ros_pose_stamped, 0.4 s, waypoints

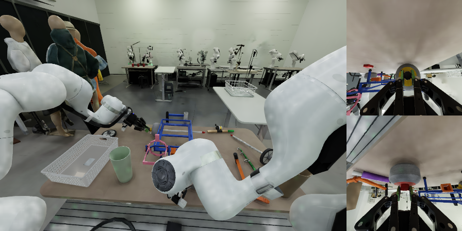R 304 -119 75, 61 -36 -70, 50 86 0, 28. L 648 193 49, -1 -76 -65, 100 0 -1, 23. Camera -102 -27 571, 88 4 -47, 6 -100 1
right_pose: {position: {x: 0.3042, y: -0.1189, z: 0.0750}, orientation: {x: 0.240, y: 0.890, z: -0.102, w: 0.373}}
right_gripper: {position: 0.0278}
left_pose: {position: {x: 0.6481, y: 0.1934, z: 0.0492}, orientation: {x: 0.642, y: 0.643, z: -0.298, w: 0.292}}
left_gripper: {position: 0.0231}

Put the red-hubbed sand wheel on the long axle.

right_pose: {position: {x: 0.3047, y: -0.1183, z: 0.1020}, orientation: {x: 0.243, y: 0.892, z: -0.106, w: 0.366}}
right_gripper: {position: 0.0000}
left_pose: {position: {x: 0.6468, y: 0.1943, z: 0.0433}, orientation: {x: 0.644, y: 0.643, z: -0.297, w: 0.288}}
left_gripper: {position: 0.0000}
